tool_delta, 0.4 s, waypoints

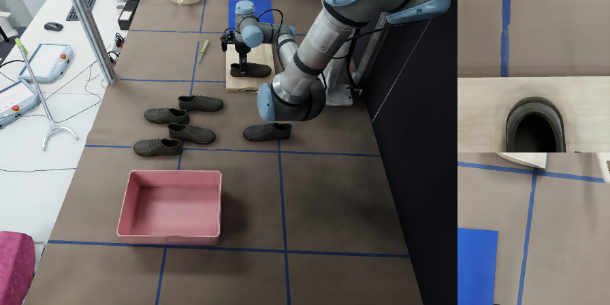R 58 830 1956, -2 100 2, -6 -2 100, 88. L 60 987 1170, 0 100 0, 0 0 100, 73. Camera 1031, 0 82 57, 100 1 0

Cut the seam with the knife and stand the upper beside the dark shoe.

L506500481500500500500
